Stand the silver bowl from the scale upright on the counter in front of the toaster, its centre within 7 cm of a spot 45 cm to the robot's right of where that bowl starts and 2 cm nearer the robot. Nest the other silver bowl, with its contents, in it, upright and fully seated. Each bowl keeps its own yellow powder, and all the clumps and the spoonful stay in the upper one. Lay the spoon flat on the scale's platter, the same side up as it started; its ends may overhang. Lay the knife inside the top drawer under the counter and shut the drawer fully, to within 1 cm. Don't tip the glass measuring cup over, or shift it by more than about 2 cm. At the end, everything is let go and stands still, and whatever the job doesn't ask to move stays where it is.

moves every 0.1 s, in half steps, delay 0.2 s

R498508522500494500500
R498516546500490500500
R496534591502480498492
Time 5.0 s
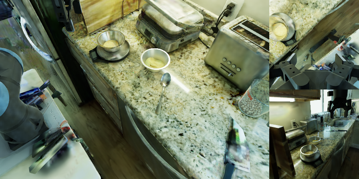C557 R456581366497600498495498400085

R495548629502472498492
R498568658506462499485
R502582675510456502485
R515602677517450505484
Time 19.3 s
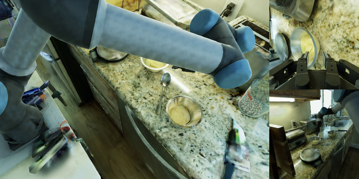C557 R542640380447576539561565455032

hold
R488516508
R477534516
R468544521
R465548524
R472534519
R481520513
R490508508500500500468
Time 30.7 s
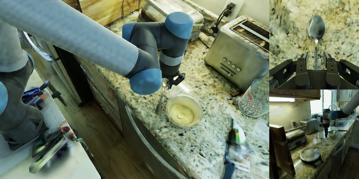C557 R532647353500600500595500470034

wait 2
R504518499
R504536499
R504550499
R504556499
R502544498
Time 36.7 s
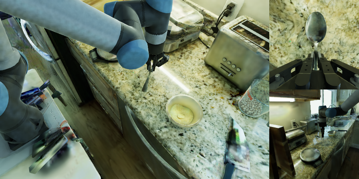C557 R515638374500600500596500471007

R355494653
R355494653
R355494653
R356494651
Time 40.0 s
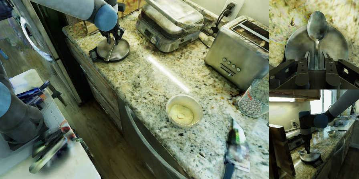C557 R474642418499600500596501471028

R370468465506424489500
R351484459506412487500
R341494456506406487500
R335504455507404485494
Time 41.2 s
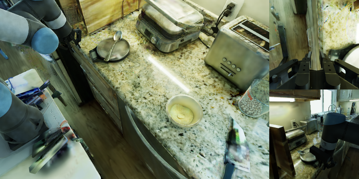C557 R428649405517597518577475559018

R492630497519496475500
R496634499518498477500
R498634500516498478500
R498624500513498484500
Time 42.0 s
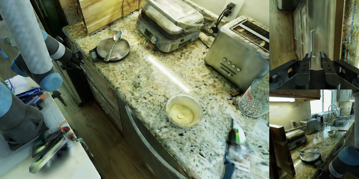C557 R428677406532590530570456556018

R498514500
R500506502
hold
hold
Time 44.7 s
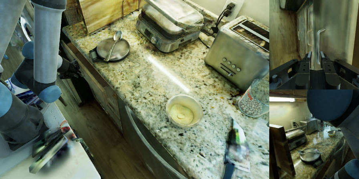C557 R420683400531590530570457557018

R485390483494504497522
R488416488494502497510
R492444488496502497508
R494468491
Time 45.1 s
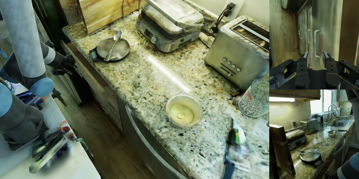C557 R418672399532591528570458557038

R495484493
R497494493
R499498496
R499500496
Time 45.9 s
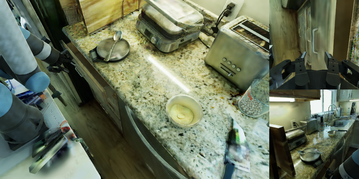C557 R418668398533591527570458557040

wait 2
R518500515
R534500528
R553500544
R567500557
R560514549
R550526541
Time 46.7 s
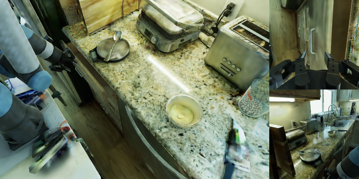C557 R422669402533591526570458557040

R532540526
R520550516
R512540510
R507528507
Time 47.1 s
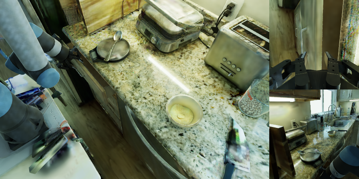C557 R427672405533591526570458557040

R498516500497500504500
R489506492495500507500
R473500479484500520500
R459494468476500532500
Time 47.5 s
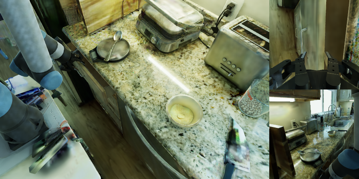C557 R426675405532591525571459558040

R440490451463500546500
R425486440453500559500
R411486427458500554500
R400486419466500545500
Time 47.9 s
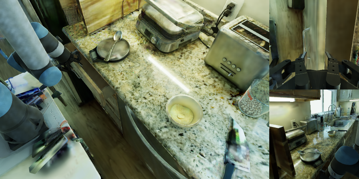C557 R422675401519597515575476561040

R399488417476500530500
R399492419487502518500
R415496430492500509500
R429498443
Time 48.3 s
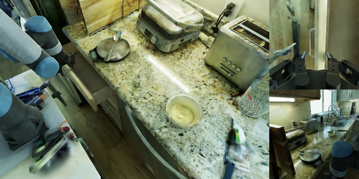C557 R410674392502600502578497563040

R452498461
R470498476
R484498487
R491498494
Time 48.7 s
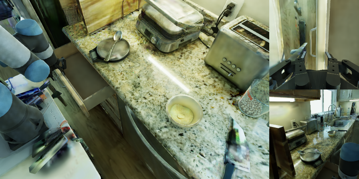C557 R402673385500600500578500563040

R496498497
hold
hold
hold
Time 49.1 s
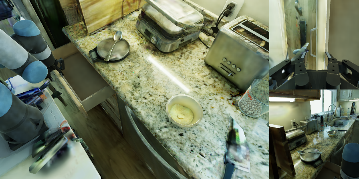C557 R401673385500600500578500563040

hold
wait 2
R502472502
R503444505
R523400510500504500500
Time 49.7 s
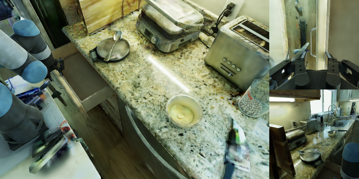C557 R401672384500600500578500563040

R542364517
R582354529500512500500
R618356535500518500500
R655374544500524502500
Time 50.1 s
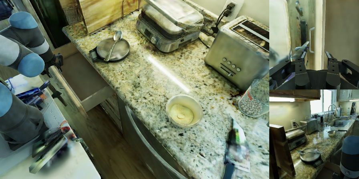C557 R405659386500600499579501562040

R680392548500530502500
R701406548500532502500
R711418545498534502500
R720426533498536502504
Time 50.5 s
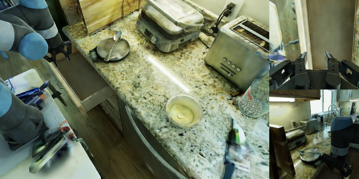C557 R425646392499600499585502552040

R724434519498536502500
R728442498498538502505
R729448478498538500505
R724458450498538500500
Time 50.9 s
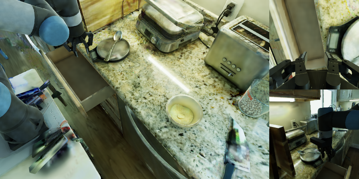C557 R447638395497600498591503541043

R722466427496536499500
R712476403496536501500
R707482386496536501500
R698486370498536502500
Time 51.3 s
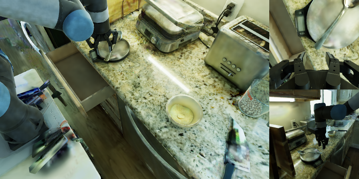C557 R473634389497600497596504526045

R689490359498536502500
R681492347498536502500
R676494340496534501500
R670496333496534501500
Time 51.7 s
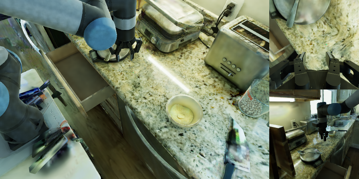C557 R499632372495600497599505510045

R665496326496534501500
R658498321496536501500
R654498318498536502500
R650500315498536502500
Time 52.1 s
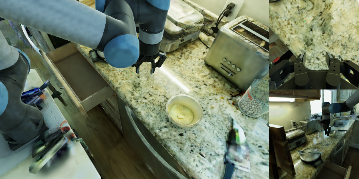C557 R516632355494600496600506498045

R649500313498536502500
R647500311496534501500
R645500310496534501500
R645500310496534501500
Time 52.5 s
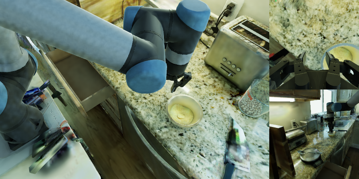C557 R534631334493600496598507483045

R645502310496536501500
R645502310496536501500
R643502310496536501500
R643512310498534502500
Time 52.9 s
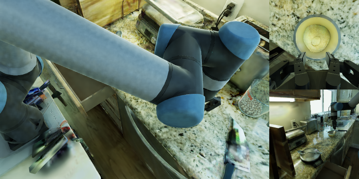C557 R553631309491600496594507467045

R641520312498534502500
R630550326498528502500
R618576340498524500500
R594590372498516500500
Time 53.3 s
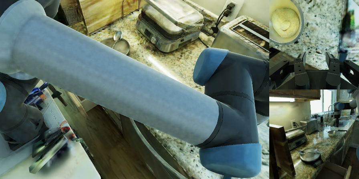C557 R570633288490599496589508455045

R572598401498512500500
R546576433498506500500
R528554456
R517532473
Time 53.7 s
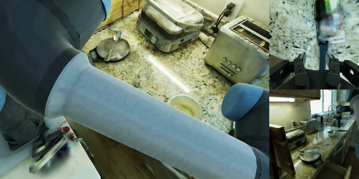C557 R579644276489599496587507450045

R509518481
R506510487
R504506489
R504504490
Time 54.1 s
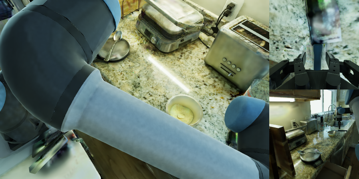C557 R580646275489599496586507450045

R503502492
R503500496
hold
hold
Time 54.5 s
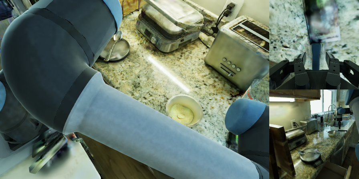C557 R580647273490599496586507450045

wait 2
R496520501
R494540501
R494552501
R492558499
R494548499
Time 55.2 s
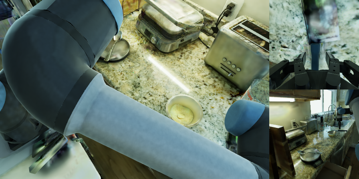C557 R581650273490599496586506450045

R494534499
R494522501502500502460
R494514501502500502460
R496510501502500502460
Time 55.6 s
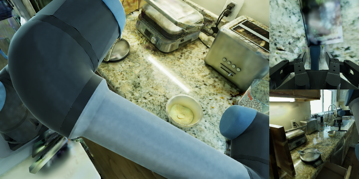C557 R580654273490599496586506450045

R496508501
R496506501500500500468
R498504502500500500475
R498504502500500500475
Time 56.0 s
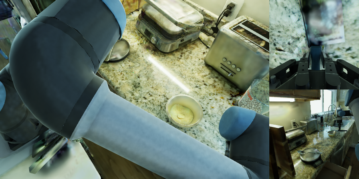C557 R580654273490599496586507450025

R498504502500500500475
R496504501
R496504501
R496504501
R496504501
R496480501
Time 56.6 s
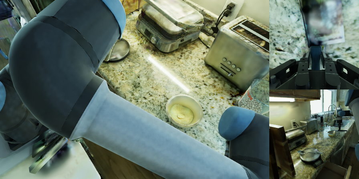C557 R580654273490599496586506450025

R496456501
R496418501
R500380502
R502370500
R502370500
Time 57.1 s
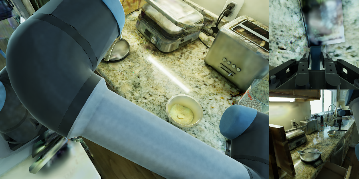C557 R579648273489599496586508450025

R502400498
R502428500
R502452498
R502468498
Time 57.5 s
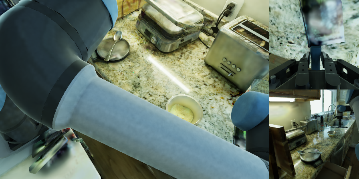C557 R579637273489599496586508450025

R504476499
R504480499
R504482499
R502486500
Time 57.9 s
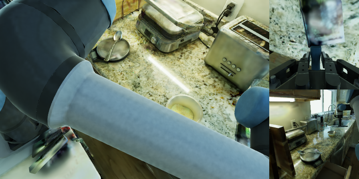C557 R579635273489599496586508450025

R502492500
hold
hold
R500504502
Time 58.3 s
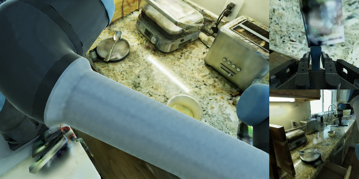C557 R580633273490599496586507450025

R500504502
R500504502
R500504502
R500504502
R500504500
R500504500
R500504500
R487504516500496500490
R476504530500492500490
R447502568500484500490
R423498600500476498490
R398494630500466498490
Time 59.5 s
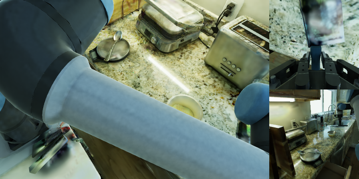C557 R578634275490599496587507451025

R382492652500462498490
R371492666500458498490
R364492673500456498490
R362492675501454496490
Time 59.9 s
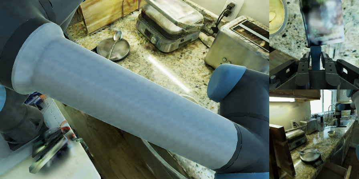C557 R564634294491599495594506466025

R361492677501454496490
R359492676501454496490
R359492676499454496490
R359492676499454496490
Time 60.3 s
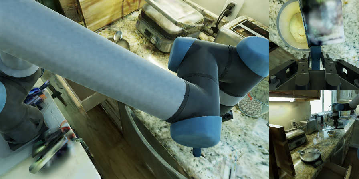C557 R550633312493600494598505482025

R359494676499452496490
R358494674501452496490
R358494672501452496490
R354496669500454498490
